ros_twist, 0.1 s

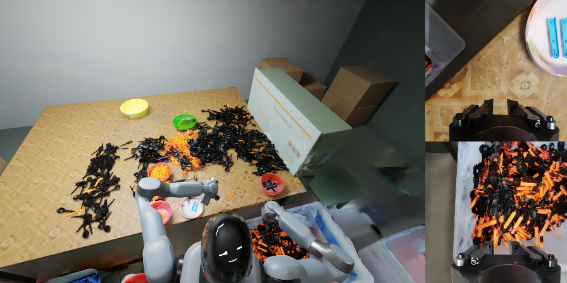R 368 -339 5, 3 -10 -99, -94 -34 1, 24. L 505 29 85, 26 -12 -96, 43 90 0, 23. Camera -109 45 1310, 70 2 -71, 7 -100 3

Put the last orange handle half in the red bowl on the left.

right_twist: {linear: {x: 0.000, y: 0.000, z: 0.000}, angular: {x: 0.00, y: 0.00, z: 0.00}}
right_gripper: {position: 0.024}
left_twist: {linear: {x: 0.060, y: -0.135, z: 0.004}, angular: {x: -0.04, y: 0.01, z: -0.24}}
left_gripper: {position: 0.024}
